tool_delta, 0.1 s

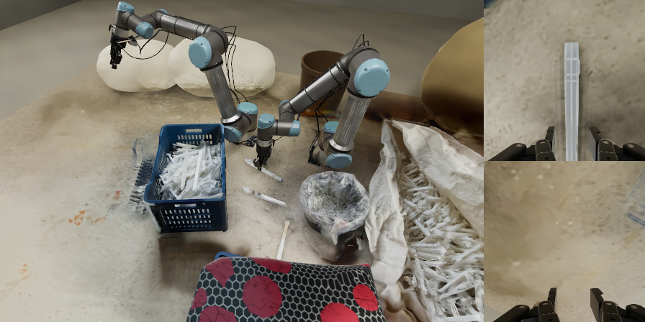R -707 674 1371, -47 87 -15, 47 10 -87, 42. L 108 1031 943, 0 100 0, 62 0 79, 42. Camera 1066, 0 72 69, 100 0 0

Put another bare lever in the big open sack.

R500500500500500500499 L499500514500500500501
